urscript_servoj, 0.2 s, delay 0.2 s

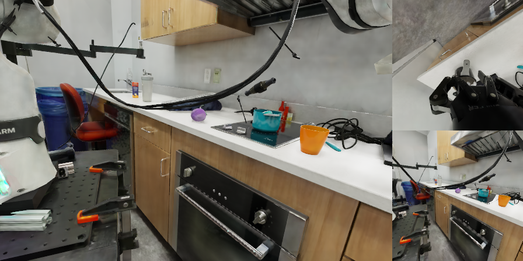R joints -36 47 13 -73 -9 137 -6, 743 -358 117, 30 -9 -95, 27 96 0, 60. Camera 209 -476 201, 37 89 -26, 93 -36 6
servoj([-0.6282, 0.8130, 0.2351, -1.2787, -0.1593, 2.3881, -0.1088])
rq_move(83)

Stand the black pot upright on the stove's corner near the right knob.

servoj([-0.6122, 0.9103, 0.2268, -1.1780, -0.1612, 2.3814, -0.1054])
rq_move(96)
